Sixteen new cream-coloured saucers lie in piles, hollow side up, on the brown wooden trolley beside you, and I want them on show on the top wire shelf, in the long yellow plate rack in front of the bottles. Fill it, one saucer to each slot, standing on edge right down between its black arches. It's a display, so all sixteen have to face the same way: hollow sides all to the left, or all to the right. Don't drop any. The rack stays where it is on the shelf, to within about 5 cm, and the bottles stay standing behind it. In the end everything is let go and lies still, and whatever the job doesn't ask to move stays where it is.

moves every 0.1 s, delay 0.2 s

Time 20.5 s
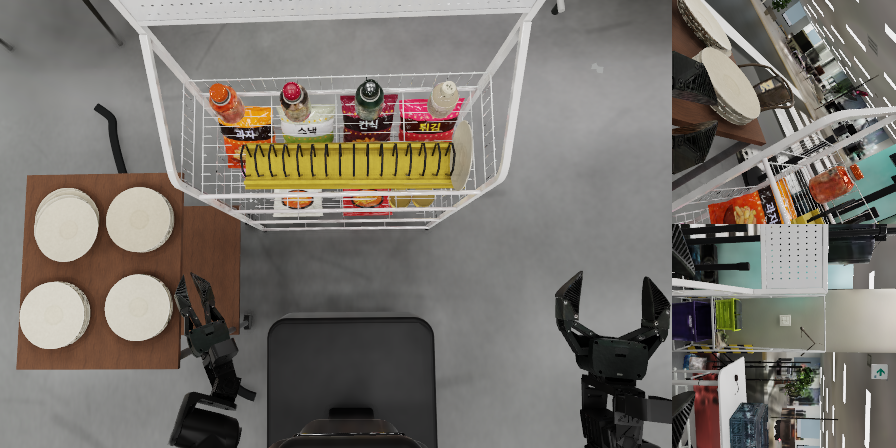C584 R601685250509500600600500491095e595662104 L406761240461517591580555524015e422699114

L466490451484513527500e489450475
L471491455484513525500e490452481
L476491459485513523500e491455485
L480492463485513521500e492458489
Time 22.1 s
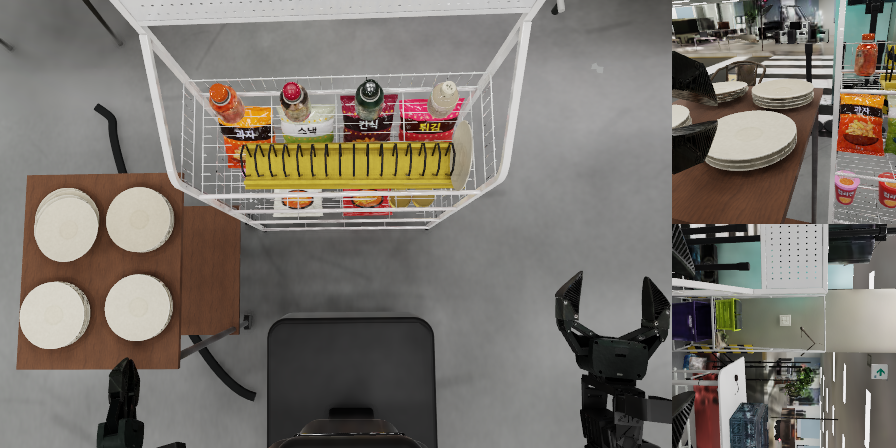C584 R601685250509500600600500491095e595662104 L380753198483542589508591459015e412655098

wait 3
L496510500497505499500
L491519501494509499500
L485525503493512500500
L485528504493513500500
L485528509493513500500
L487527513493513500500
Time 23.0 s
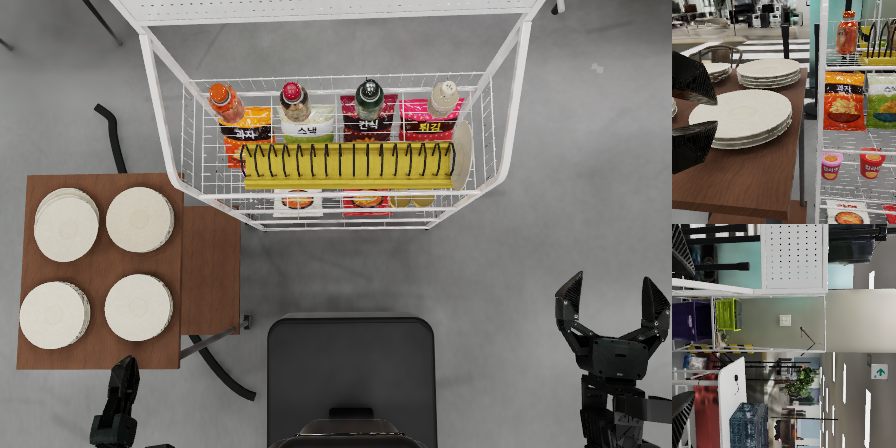C584 R601685250509500600600500491095e595662104 L378761199497549587503587451015e402656104

L493519515496507500500
L497511514
L503506513
L501501516
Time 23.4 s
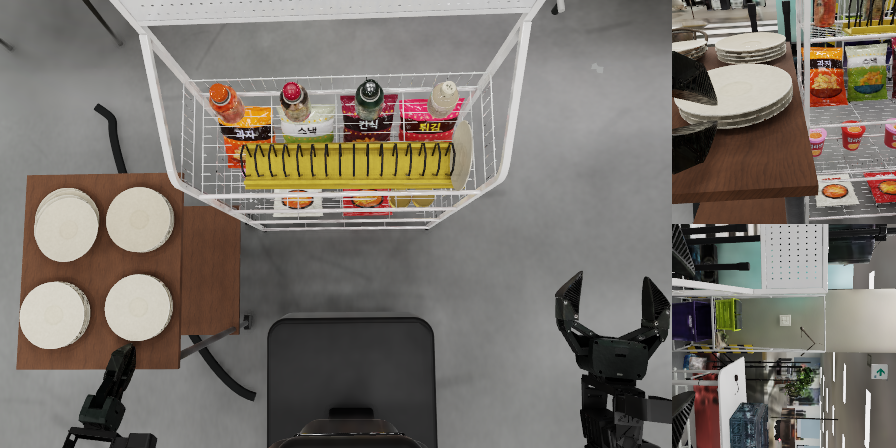C584 R601685250509500600600500491095e595662104 L374771204509556583495583444015e390661113

L502500513
L502499510
L502499505500500500485
L501499502500500500485
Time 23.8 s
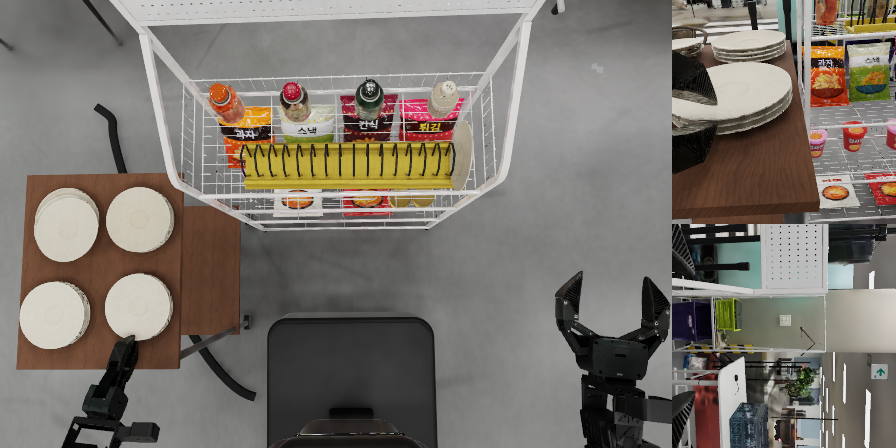C584 R601685250509500600600500491095e595662104 L375772208508556582496583444015e389663115

L500499502501500500491
hold
hold
hold
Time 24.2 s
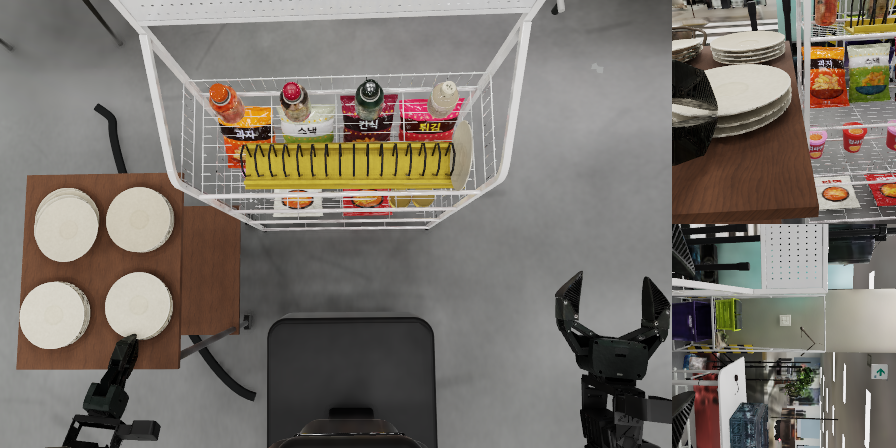C584 R601685250509500600600500491095e595662104 L375772209508556583496583444004e389663115

L500492501
L500484501
L500473500
L500466500
L500476501
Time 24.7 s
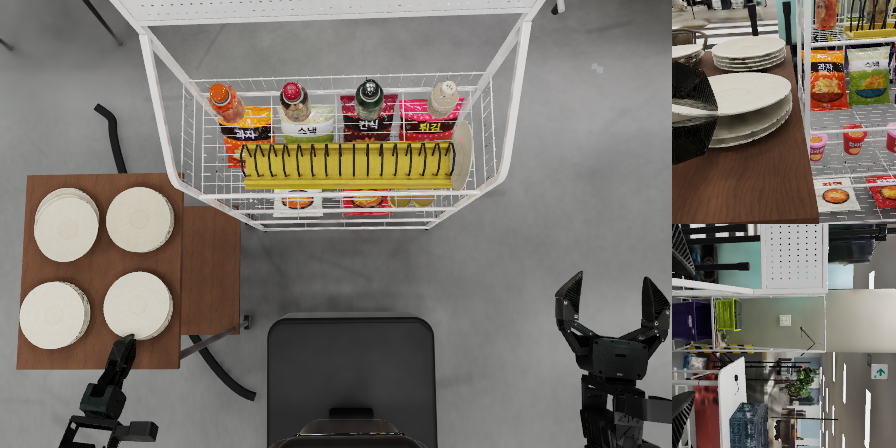C584 R601685250509500600600500491095e595662104 L375768209508556583496583444004e390661114

L501491501
hold
hold
hold
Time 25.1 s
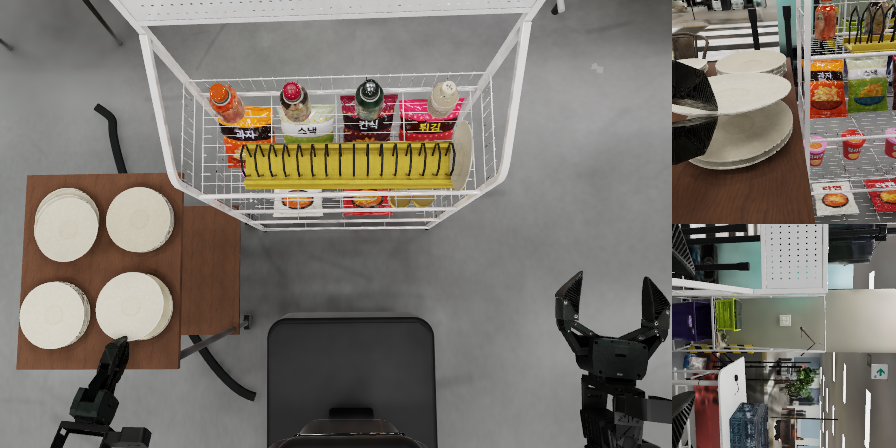C584 R601685250509500600600500491095e595662104 L375761209508556583495583445004e392655111

L505488503
L509477505
L517464512
L523458515
L529454518
L529455518
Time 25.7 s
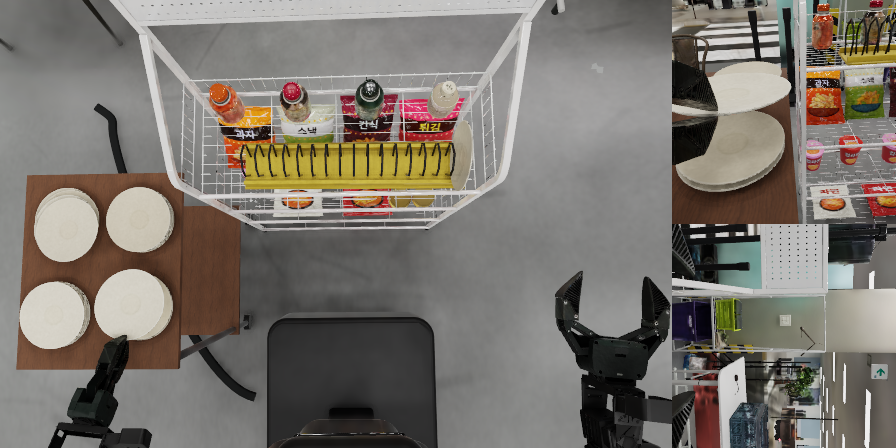C584 R601685250509500600600500491095e595662104 L379751211508556582496583444004e395649108

L530455519
L530455519
L531456519
L531456519
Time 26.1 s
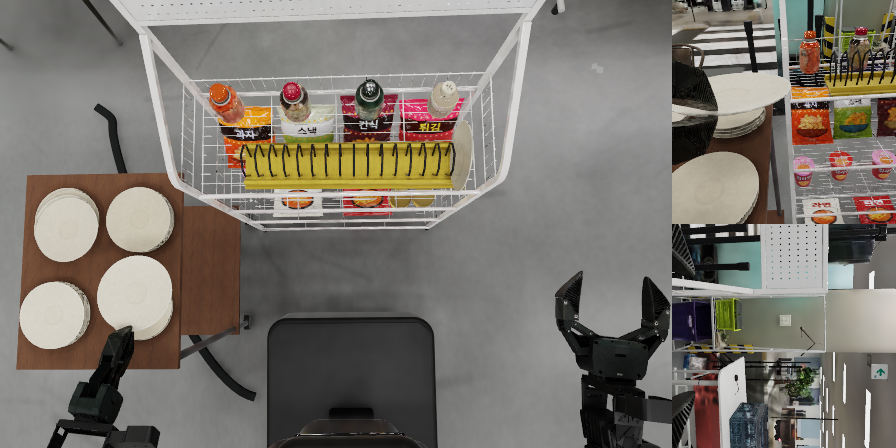C584 R601685250509500600600500491095e595662104 L391733218508556582496583444004e402641104

L520473512
L508490505
hold
hold
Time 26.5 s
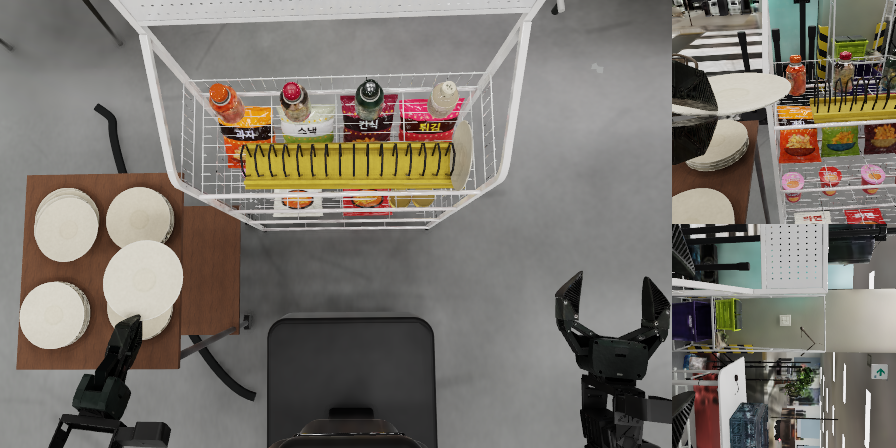C584 R601685250509500600600500491095e595662104 L400720224509555583496583445003e407636101

hold
L499499502501499499497e499502500
L500497506503497495497e500508498
L502493513508494491497e501518496
L503489520512491487497e502528495
L503487525515488483497e503537495
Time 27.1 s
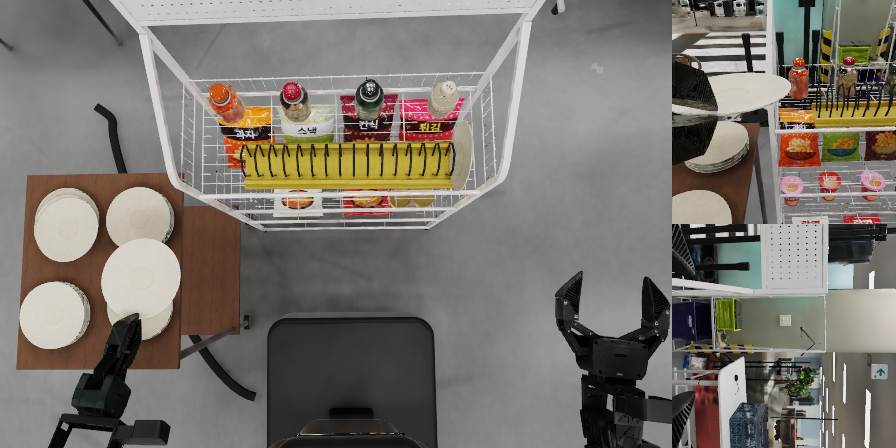C584 R601685250509500600600500491095e595662104 L400719226508552585501585447003e407639101

L502485528518486480497e505545496
L503484530519484476497e506552499
L503485531519484473497e507557503
L507487533520485471497e508561509
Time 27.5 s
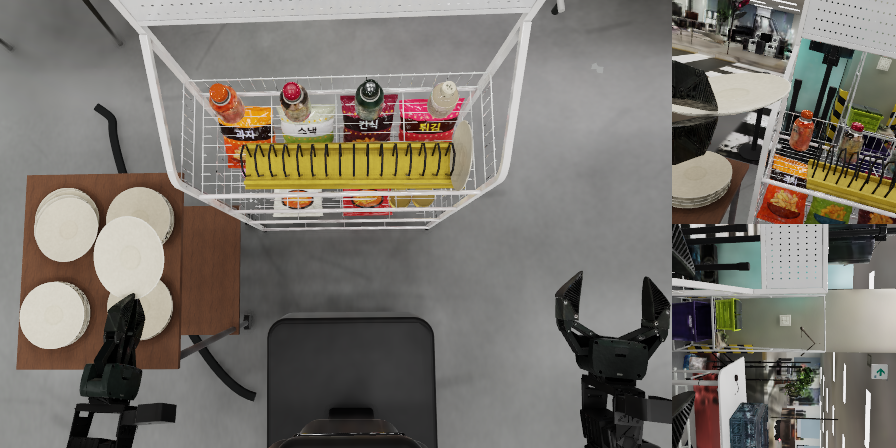C584 R601685250509500600600500491095e595662104 L400714236502530595531590471003e409654100

L510490534519485469497e509563515
L516493535517487467497e510563521
L524495537516490467497e510562528
L534497539514492467497e510560535
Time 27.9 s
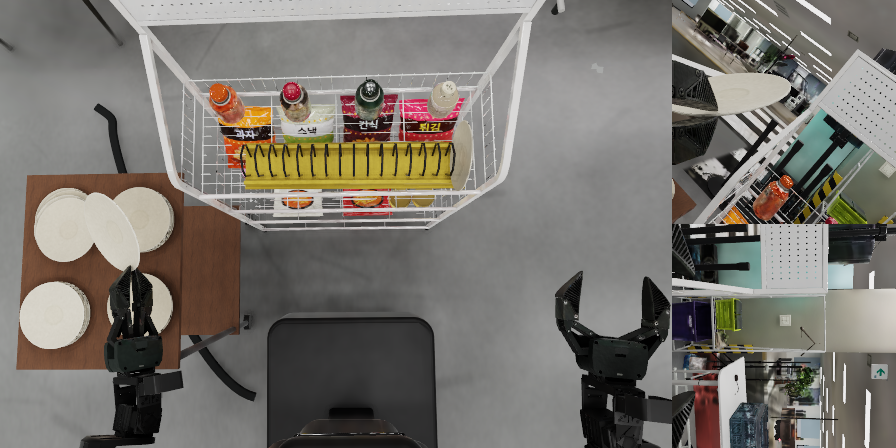C584 R601685250509500600600500491095e595662104 L402709249486506599569572505003e412677104

L544498541511496468497e511556540
L554496541509500469497e511551543
L560493539507502472497e511544546
L566490536505505476497e511538547
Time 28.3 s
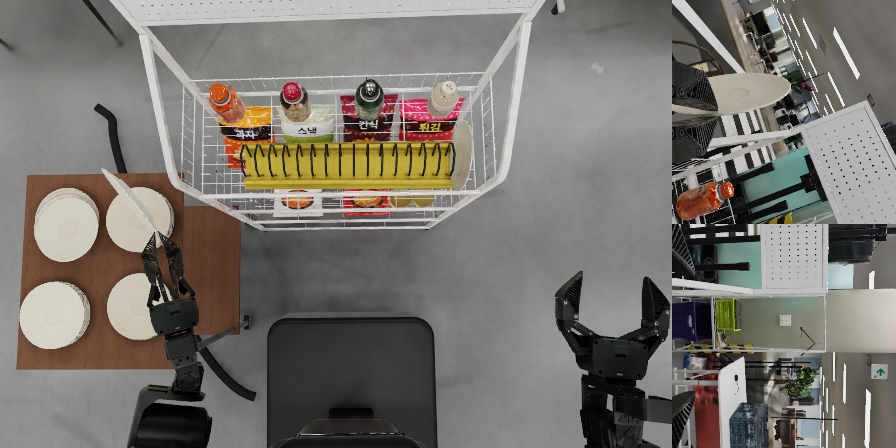C584 R601685250509500600600500491095e595662104 L416709265476497597592531524003e416700118

L569487531504507479497e510532547
L569485525502508482497e509525545
L565484520501509486497e508520541
L558483515502509489497e507515536
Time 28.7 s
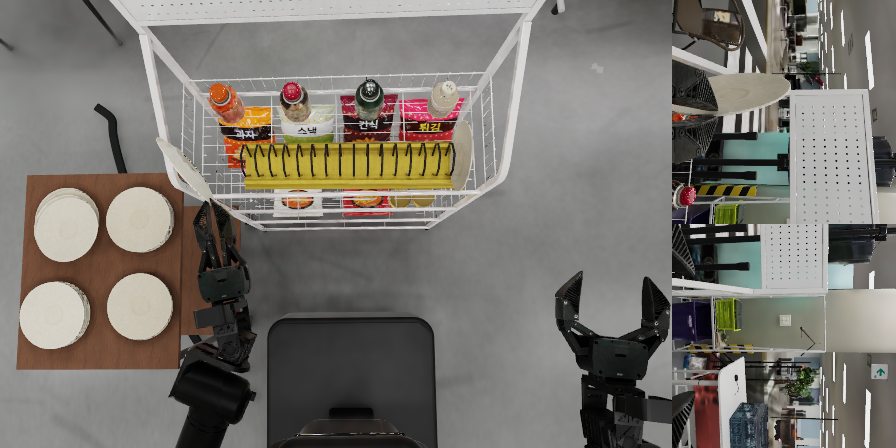C584 R601685250509500600600500491095e595662104 L441706279480500598598497520003e420714135

L548486510501508492497e505511529
L536490505501506495497e504507522
L521491503501503498497e502504513
L509495501e501502507
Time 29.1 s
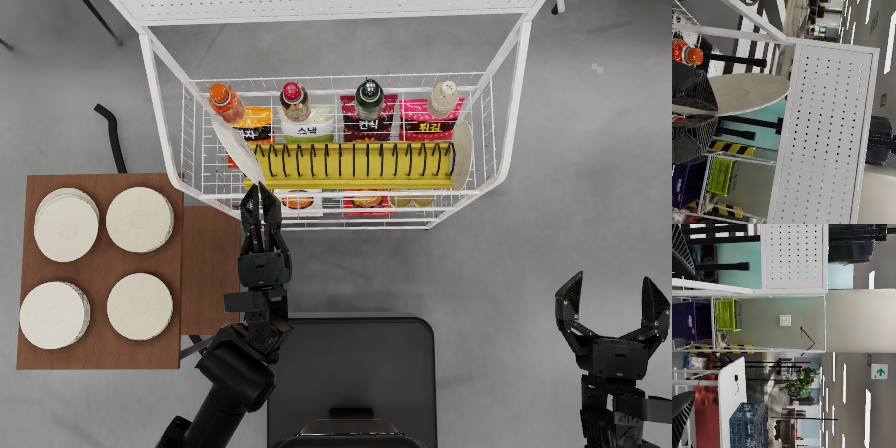C584 R601685250509500600600500491095e595662104 L462702284491501600598482509003e422720148

L503496501
L502497500
L502497500
L501497500
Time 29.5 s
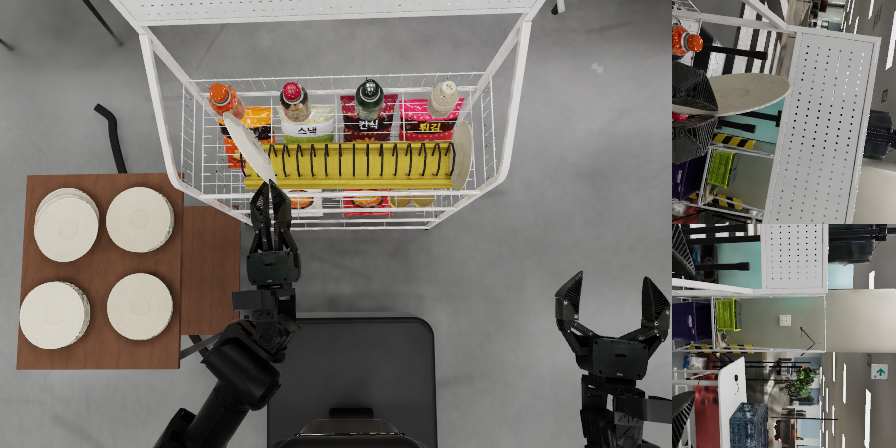C584 R601685250509500600600500491095e595662104 L465701285493501600598481507003e423721151

L501497501
L501497501
L501499500
hold
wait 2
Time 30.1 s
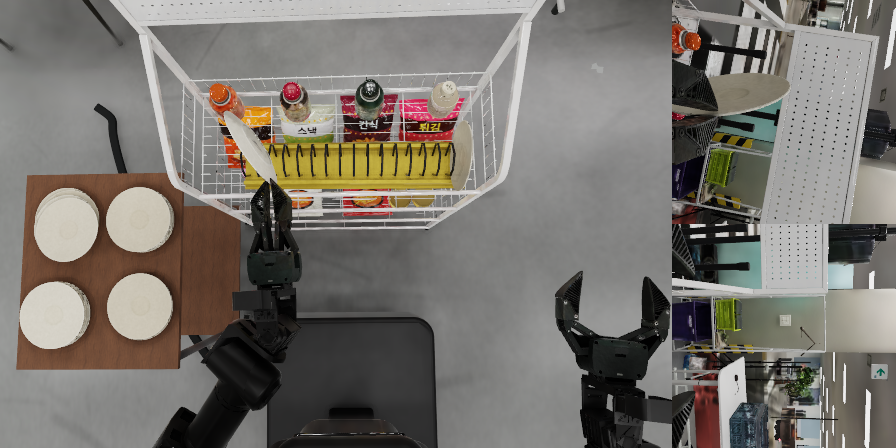C584 R601685250509500600600500491095e595662104 L466700285493500600598481507003e423721152

hold
L507502501499501499497e501501503
L526505503498504495497e504504513
L553509505496509491497e509507527
L579512502493514490497e513508539
L598514496491517491497e516506549
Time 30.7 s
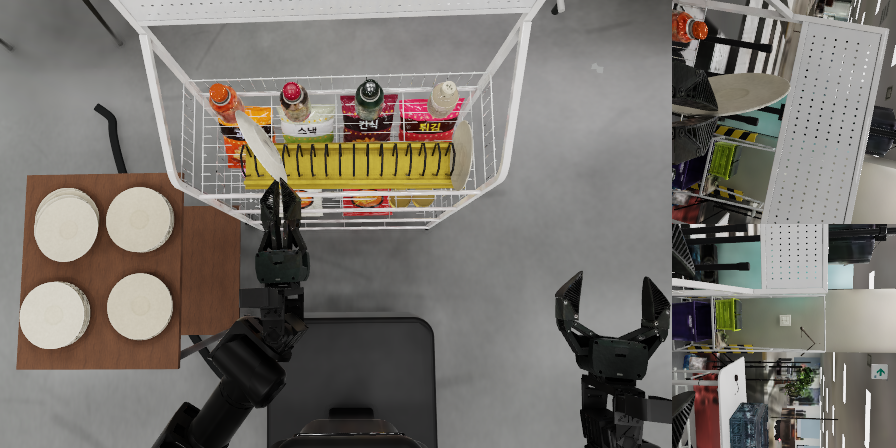C584 R601685250509500600600500491095e595662104 L473702286497503600597476503003e424722156

L610516487490520494497e518503557
L613519476490522499497e519498560
L604524466491521505497e519493560
L588531461493520510497e517488557
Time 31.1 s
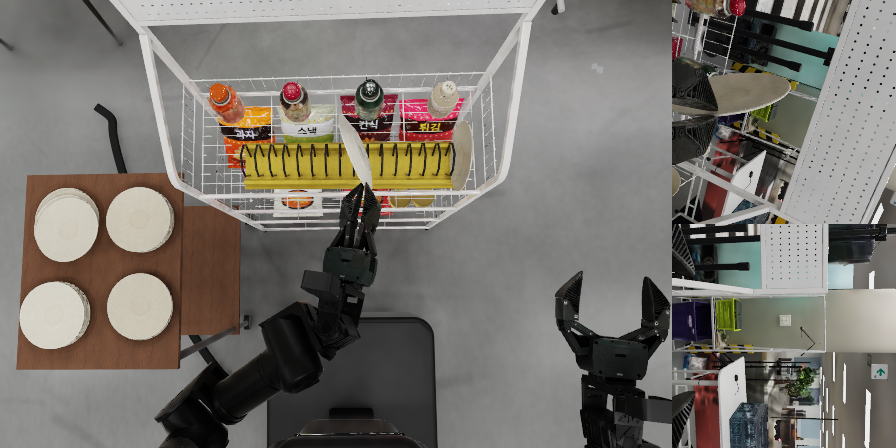C584 R601685250509500600600500491095e595662104 L513709283523516596592464484003e430724175

L568536463495517514497e514485551
L546536470496513515497e513484543
L528529479498509513497e510486532
L513518489500505509497e505491519
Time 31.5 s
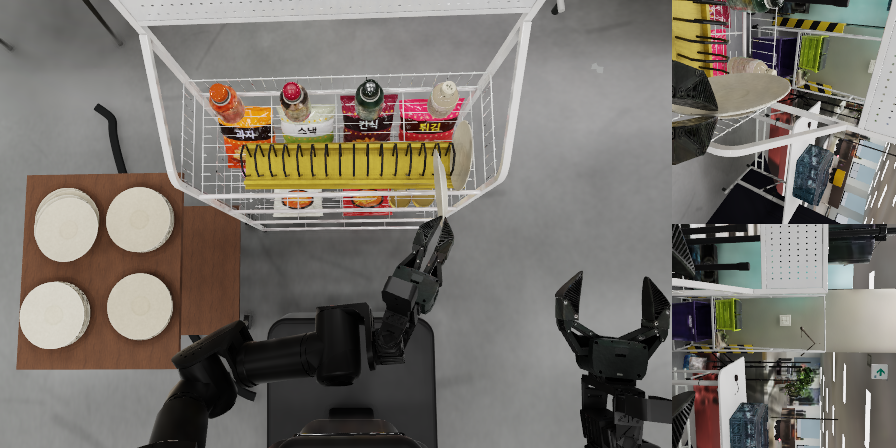C584 R601685250509500600600500491095e595662104 L546722268543532585590474464003e435720196

L505507496501502504497e502496508
L501502500
hold
hold
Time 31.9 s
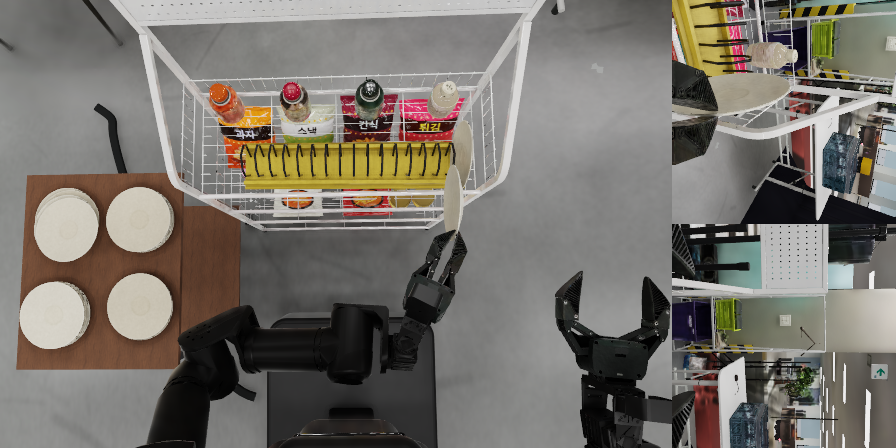C584 R601685250509500600600500491095e595662104 L552729264545537581589482459004e438716203

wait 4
L500501510
L500503519
L499506530
L500509534
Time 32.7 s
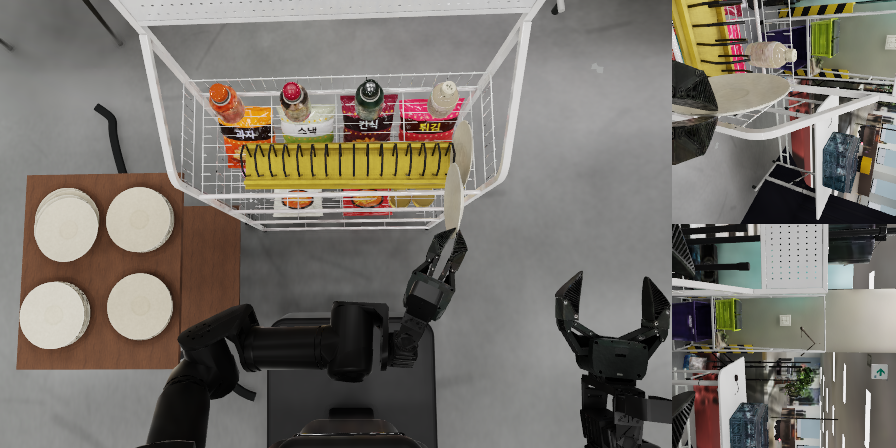C584 R601685250509500600600500491095e595662104 L552729266545537581589483458004e438716204

L499508526
L499511525e501493511
L501515528e502492512
L499513524
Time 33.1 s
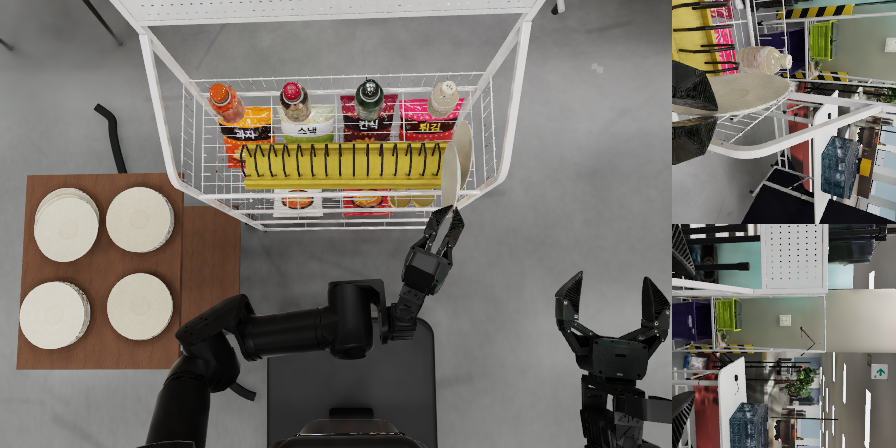C584 R601685250509500600600500491095e595662104 L552732277545537581589483458004e438714207

L500517520
L501522523
L497518520
L497515514
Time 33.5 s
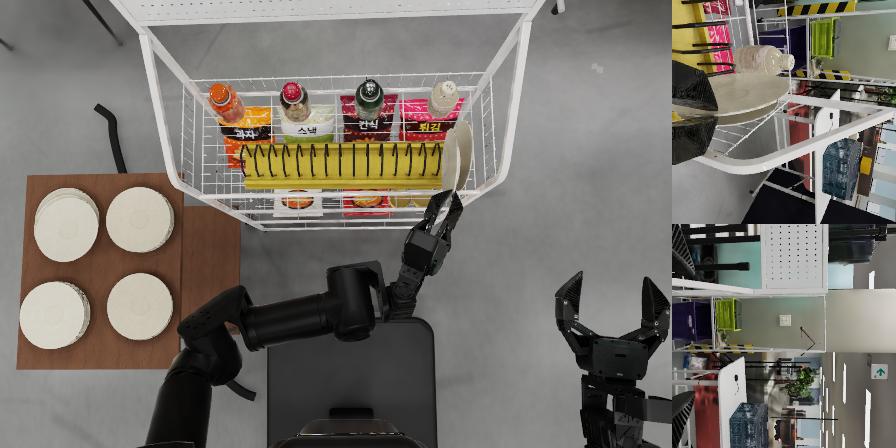C584 R601685250509500600600500491095e595662104 L553739286546536581589482458003e440712210

L501513510e504496505
L499513508e502496505
L500510504
L501505501499500500514
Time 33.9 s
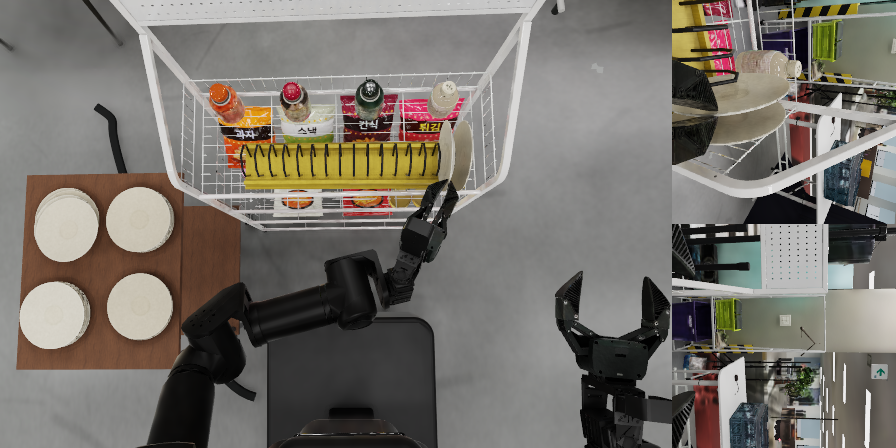C584 R601685250509500600600500491095e595662104 L552745292545536582589483459003e441711211

L500502500499500499512
L499500499499500499510
L498502498
L495498491
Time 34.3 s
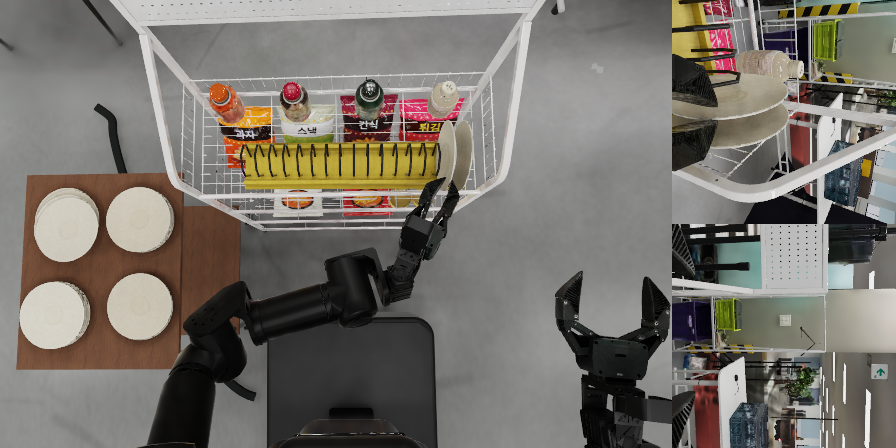C584 R601685250509500600600500491095e595662104 L552746293545536582589482458012e442711212

L492494484e487498502
L496485474e487497503
L501475470
L504482480
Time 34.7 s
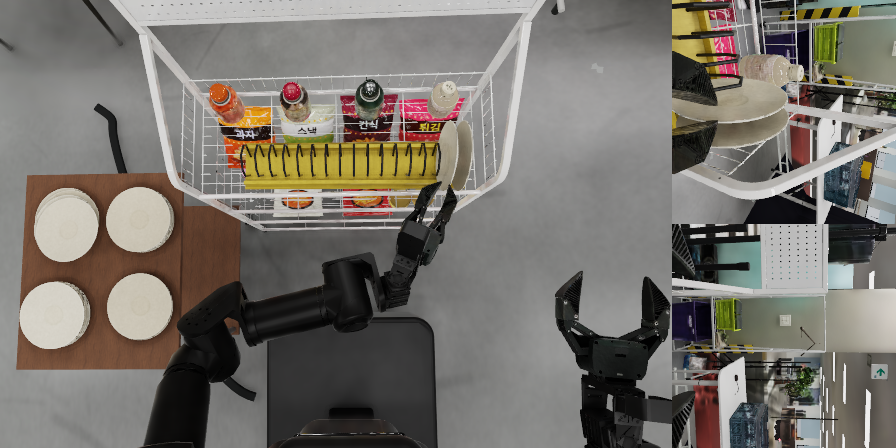C584 R601685250509500600600500491095e595662104 L550743289544537582590482460014e439711212

L502495492
L499504499
L499503499
L499503499
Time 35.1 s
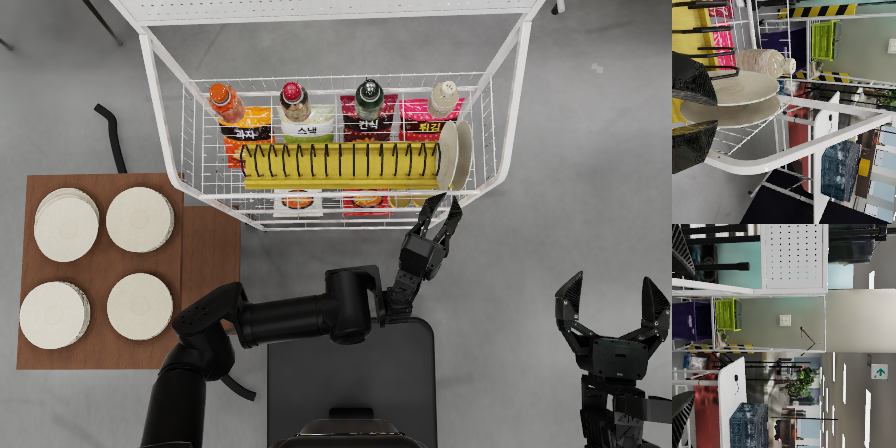C584 R601685250509500600600500491095e595662104 L551737283545536581589481459014e437710212

L499503499
L499503499
L499502499
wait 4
L500500500e500501499
L498498502500499498500e500503495
L495493505501497496500e499507490
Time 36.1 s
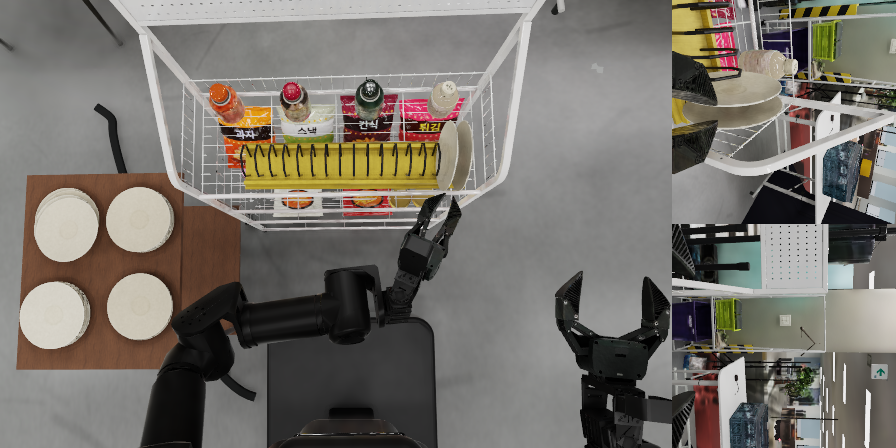C584 R601685250509500600600500491095e595662104 L550738283545537581589482459014e437711212

L491491508502495494500e499511484
L486490510502493492500e499514478
L478491513501491492500e498516473
L469493516502489492500e497517468
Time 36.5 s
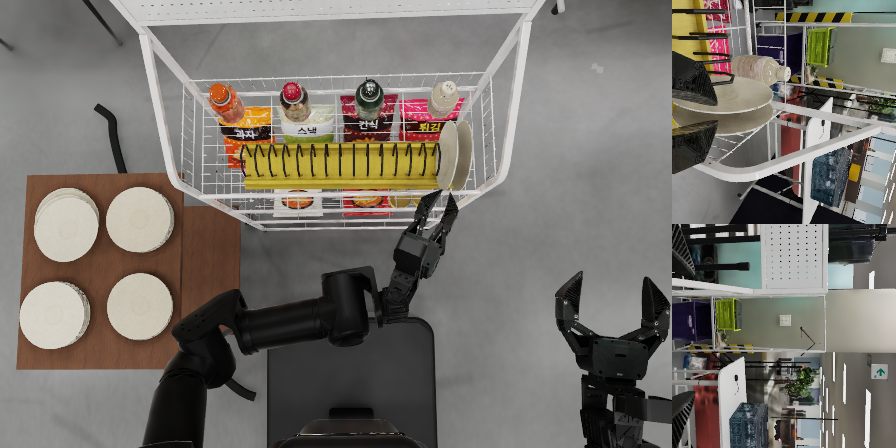C584 R601685250509500600600500491095e595662104 L548735285543532584590477463014e436714207

L458496518503487493500e497517462
L446503517503485494500e496517457
L434508516503483496500e495515452
L422515512503481499500e495512448
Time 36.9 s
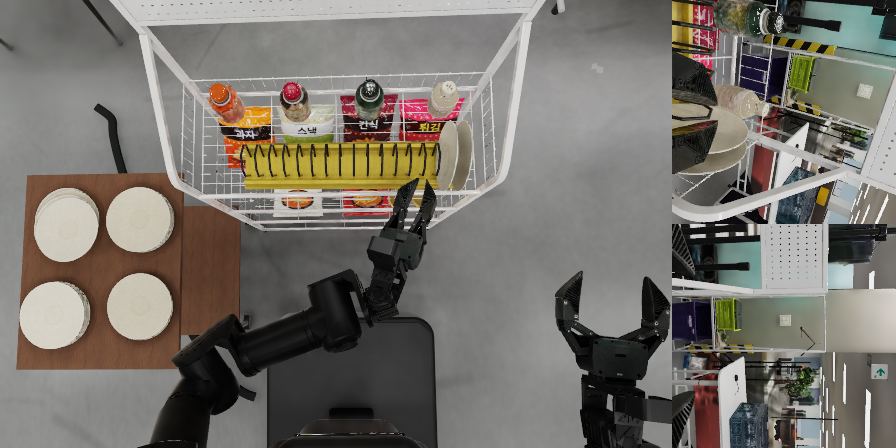C584 R601685250509500600600500491095e595662104 L534732291532524592592469476014e436720193

L411521506503480503500e494509443
L402527496503480507500e493504440
L395530486503481511500e492499437
L391532474502482516500e491494435
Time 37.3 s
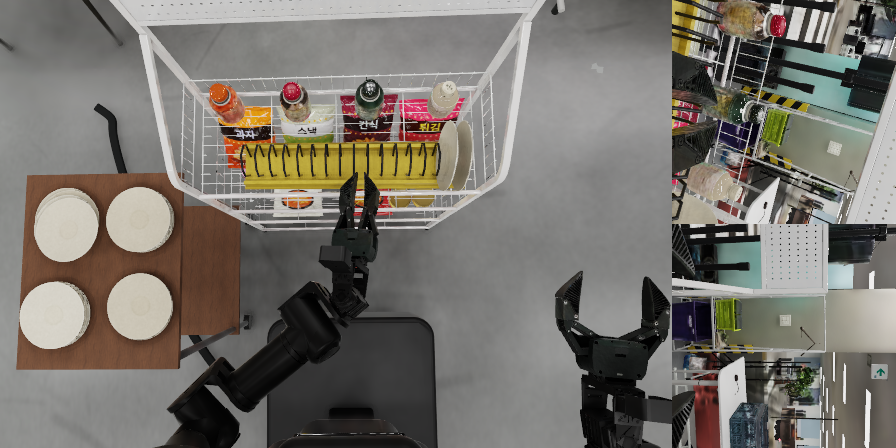C584 R601685250509500600600500491095e595662104 L501738295506518598596472499014e434724172

L389532463500484521500e490487435
L392530452498487525500e490481435
L396525444497490528500e490475436
L403520437494493530500e490469439
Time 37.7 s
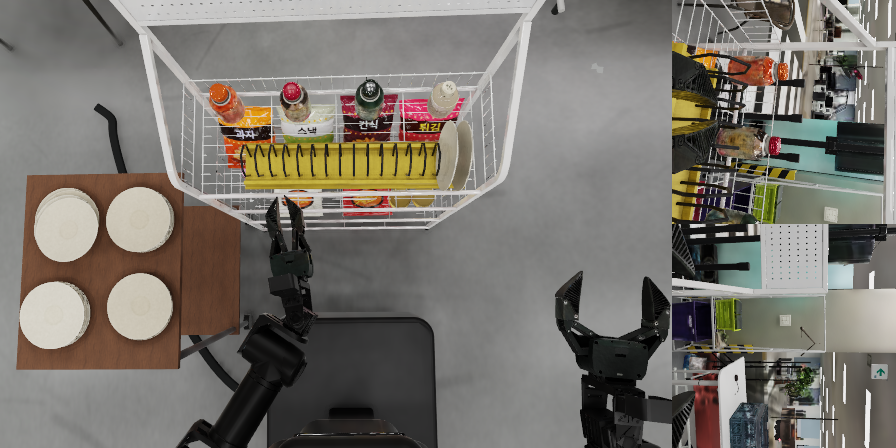C584 R601685250509500600600500491095e595662104 L458749282479513597598497521014e431721146

L412515433492496532500e490464443
L422509431490500534500e490459447
L431506431488504534500e490455452
L440502433486506533500e490452457
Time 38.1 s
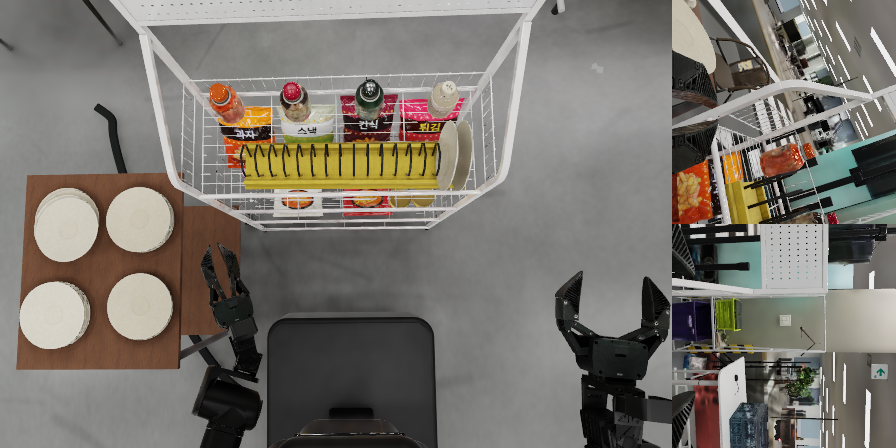C584 R601685250509500600600500491095e595662104 L422756256467509594587541526014e427708123

L448500436484508532500e490451463
L456498441483510529500e491450469
L461498445482511527500e492452475
L467497449483512525500e493454480
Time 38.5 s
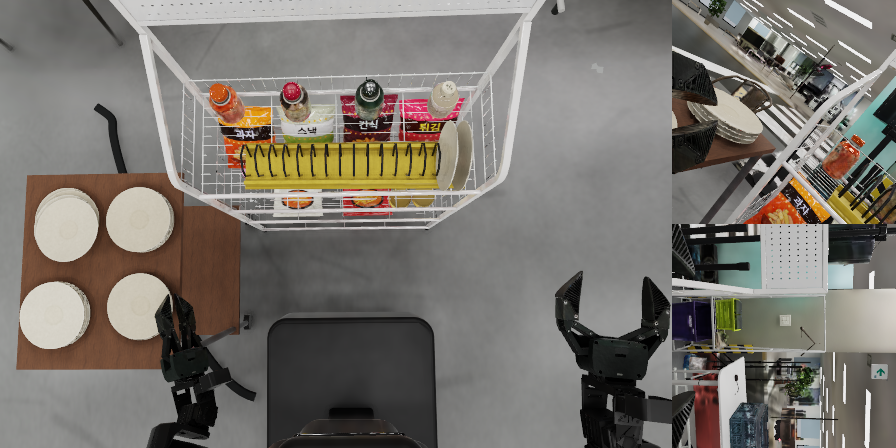C584 R601685250509500600600500491095e595662104 L399757230472515595560580505014e424690106

L471497453483511522500e494457485
L475498459484510519500e495462489
L480497466487510516500e496468492
L484497473489508513500e497474495
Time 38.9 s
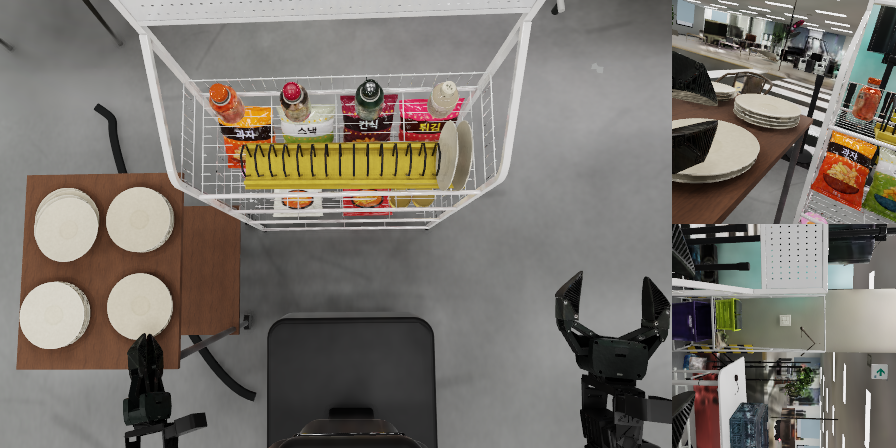C584 R601685250509500600600500491095e595662104 L387756209480531593529593476014e421672098

L487498480491505509500e498481497
L493498489495503505500e499489498
L497499495498502502500e499496499
L499500498
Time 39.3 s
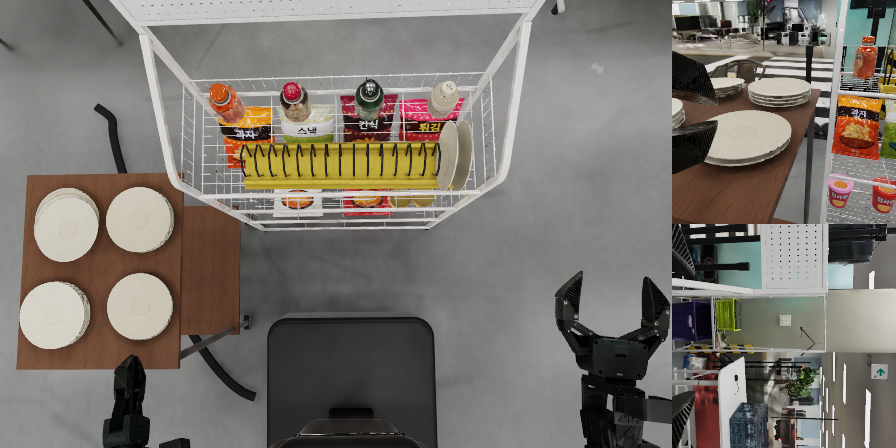C584 R601685250509500600600500491095e595662104 L382755199484541590511591460014e420662096

L498501499
L499501499
hold
hold
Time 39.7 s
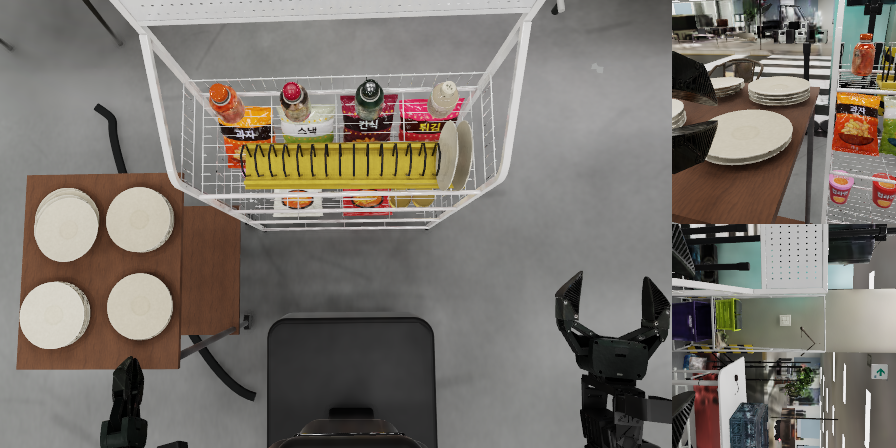C584 R601685250509500600600500491095e595662104 L382755199485542590510591459014e420662096

L499510500496500500500
L499520502492500500500
L500525506491500499500
L501527508490500499500e477503510
L500527511490500499500e474504512
L502526512489501499500
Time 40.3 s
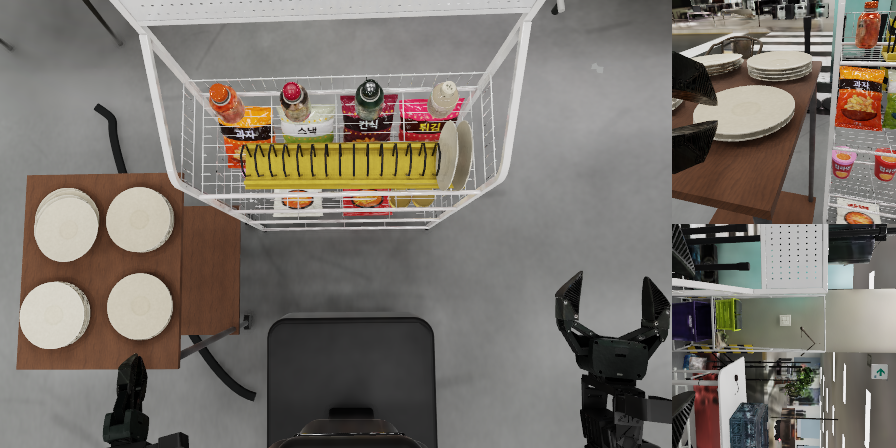C584 R601685250509500600600500491095e595662104 L380764199484552584511585449014e417664097

L500517516494500499500
L500508520
L499504517
L498502515
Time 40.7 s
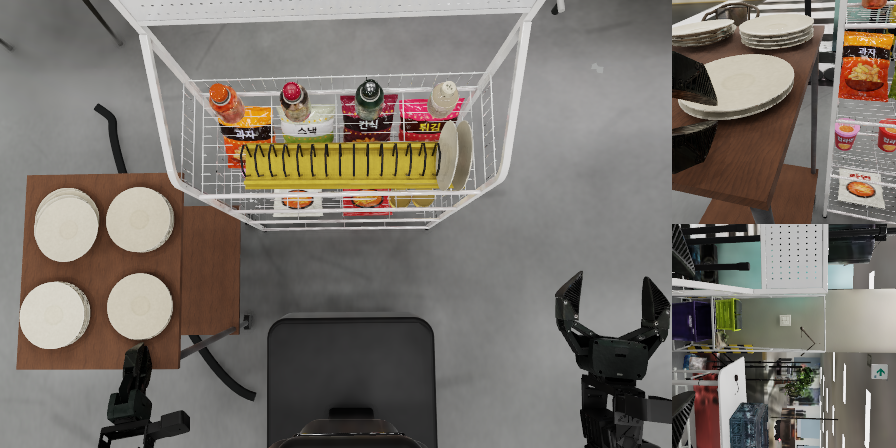C584 R601685250509500600600500491095e595662104 L380772204485562577511578439014e409667101

L499501511
L500500508
L500500504501500500486
L500500503501500500486
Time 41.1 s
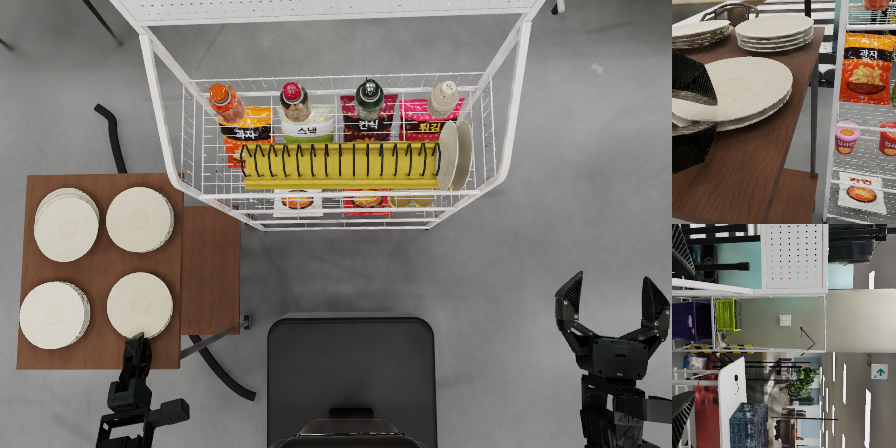C584 R601685250509500600600500491095e595662104 L379773209485562577511578439014e408670103

L501500502500500499491
L502500502
hold
hold
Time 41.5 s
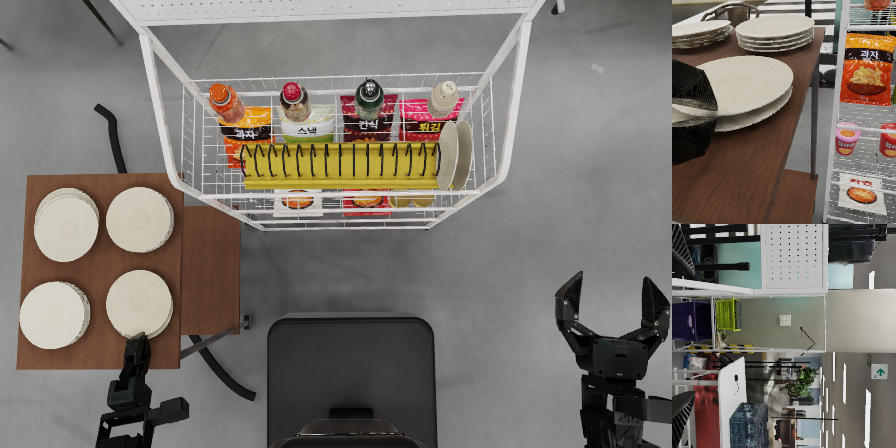C584 R601685250509500600600500491095e595662104 L379773209485562577511579439004e408670103

L501492501
L501484501
L499472500
L500465500
L500476501
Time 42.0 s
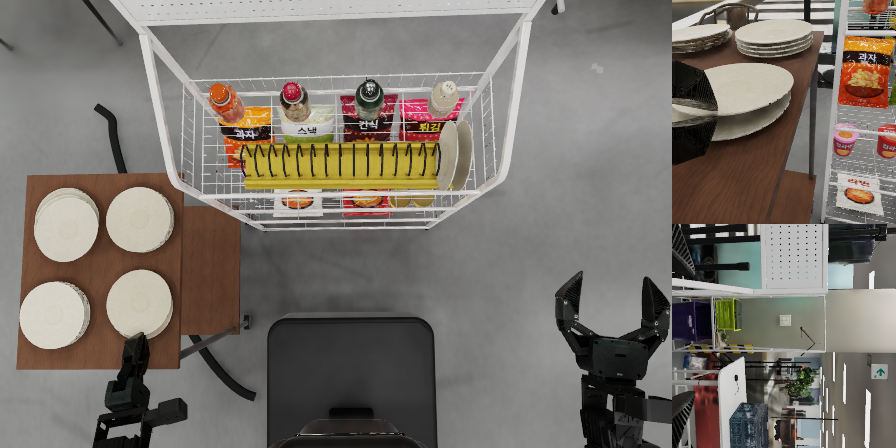C584 R601685250509500600600500491095e595662104 L379769209486562577512578439004e408668102

L500491502
hold
hold
hold
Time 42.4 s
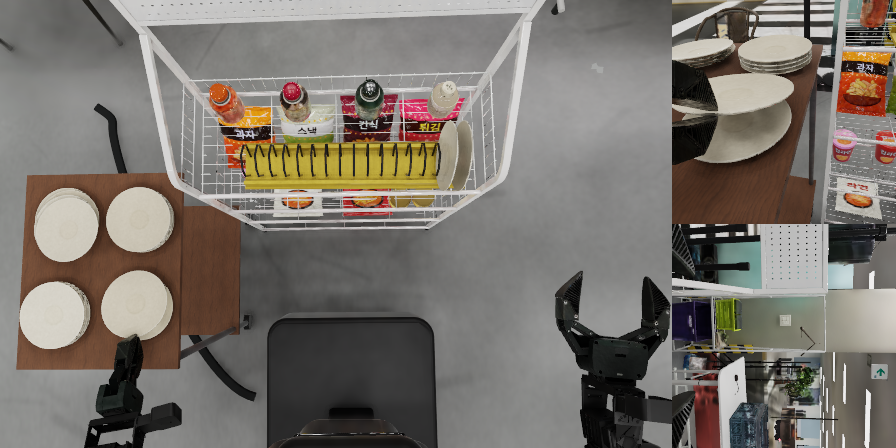C584 R601685250509500600600500491095e595662104 L379762210486562577512578439003e409663100

hold
L507490501
L515480502
L529471505501498494497
L538466507500497488497
L544464509500497484497e503469496
L544464509500497484497e499468499
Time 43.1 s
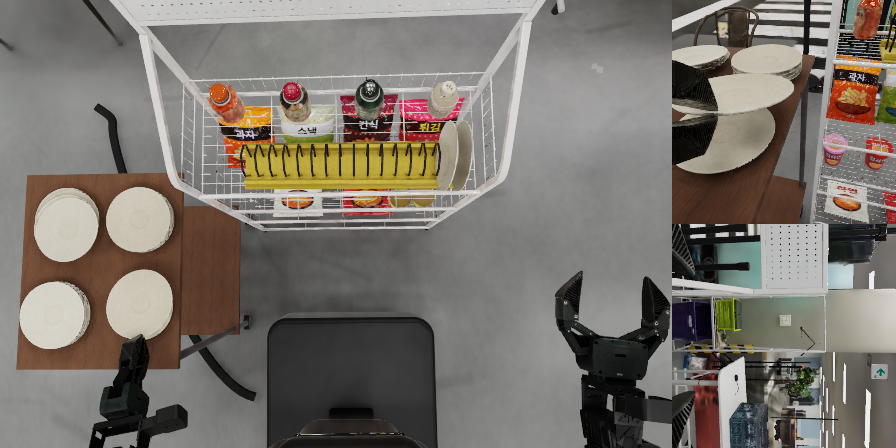C584 R601685250509500600600500491095e595662104 L388755211488563577518577439003e413658098

L545467507500497484497
L545466507500497483497
L527479505500499490497e501483500
L509492503e495490503
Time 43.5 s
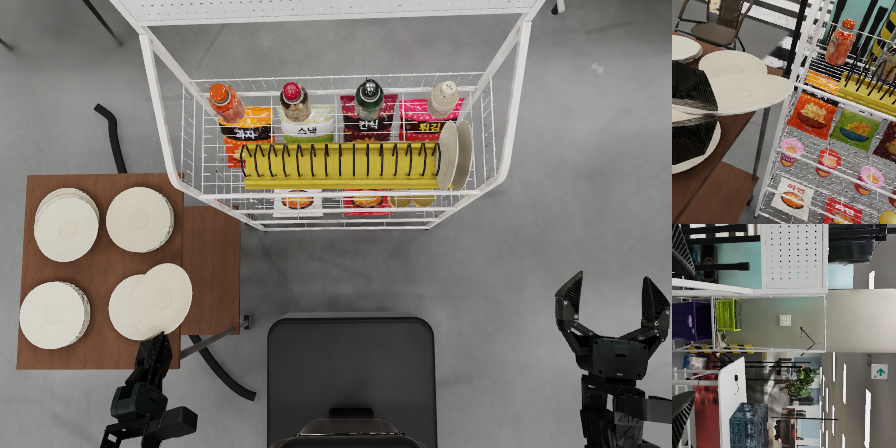C584 R601685250509500600600500491095e595662104 L405741214499565576540570441003e415648096

hold
hold
hold
L500500501501499499497e500501500
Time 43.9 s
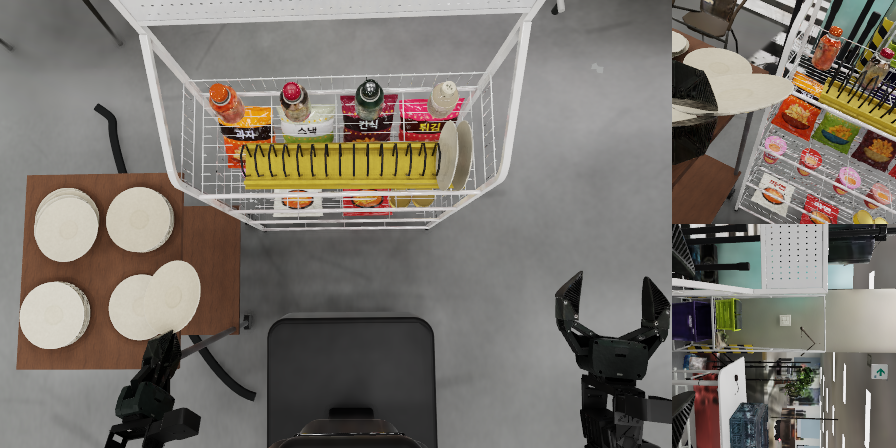C584 R601685250509500600600500491095e595662104 L410737215503564576544568441003e416645097

L502499505502497497497e501506499
L505499511505495494497e502515499
L508496519509493491497e502523498
L510496524511491487497e503530499
L513495528512489484497e504537501
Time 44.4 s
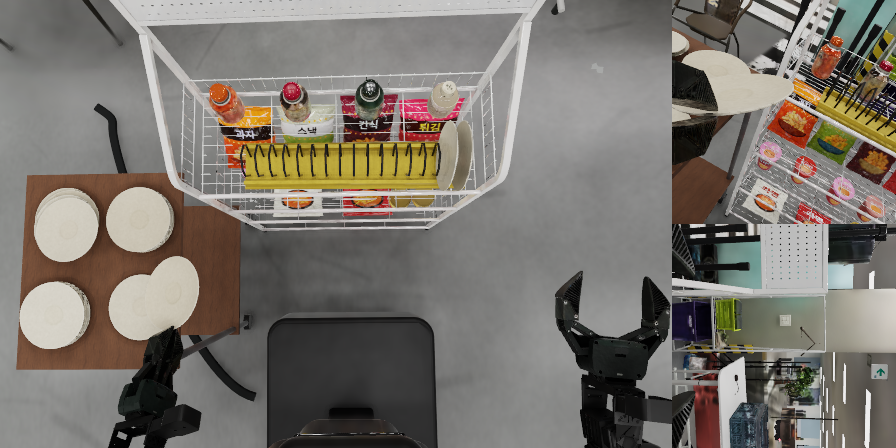C584 R601685250509500600600500491095e595662104 L411737218502560580551568447003e416648096

L515494532514487482497e505542503
L519493536515487479497e505547507
L522493539515487476497e506552511
L526493542515487475497e506555516
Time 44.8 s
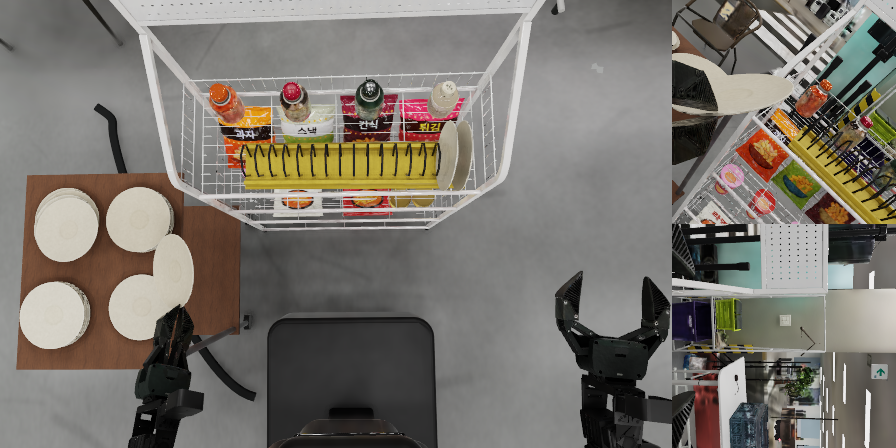C584 R601685250509500600600500491095e595662104 L416735230500544590573561470003e418663097

L532493544514488473497e507557522
L540492545513490471497e507557528
L547490546511492471497e508556534
L556490546509494471497e509555540
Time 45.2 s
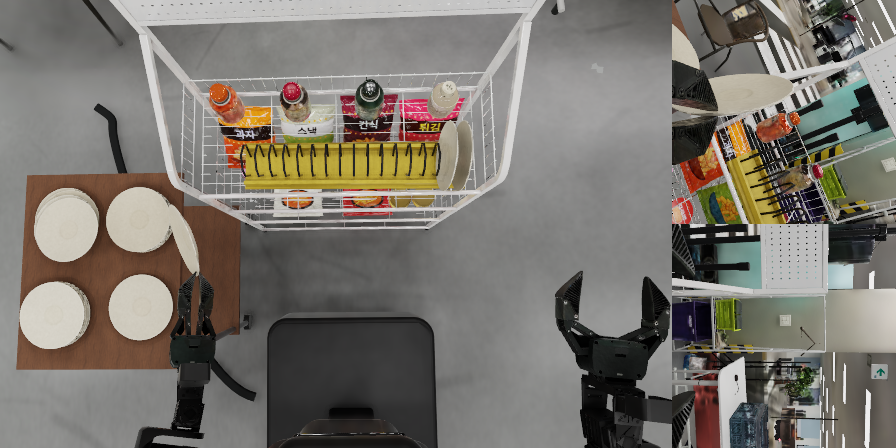C584 R601685250509500600600500491095e595662104 L426732247494526597594533497003e420685105

L565487545507497471497e509552546
L575485543505501472497e508548552
L582482539504504474497e508542556
L589480532502508477497e509537560
